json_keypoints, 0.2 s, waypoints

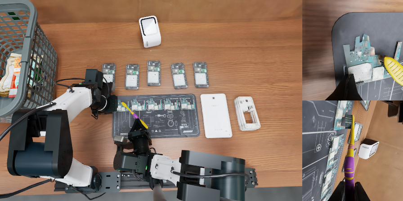R 218 77 64, 94 10 -32, 29 23 93, 11. L 286 185 17, 6 -28 -96, 2 -96 29, 0. Camera 63 32 783, 32 -1 -95, -3 -100 0
{"right": {"points": [105.3, 65.3, 102.2, 213.9, 73.9, 49.7, 222.8, 81.1, 78.1]}, "left": {"points": [279.3, 219.6, 132.3, 286.4, 175.8, 20.4, 286.1, 195.0, 14.6]}}

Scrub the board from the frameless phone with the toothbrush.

{"right": {"points": [106.7, 63.5, 103.0, 215.6, 75.4, 53.1, 221.6, 80.6, 71.4]}, "left": {"points": [279.3, 220.4, 134.5, 286.5, 176.6, 22.6, 286.2, 195.8, 16.8]}}
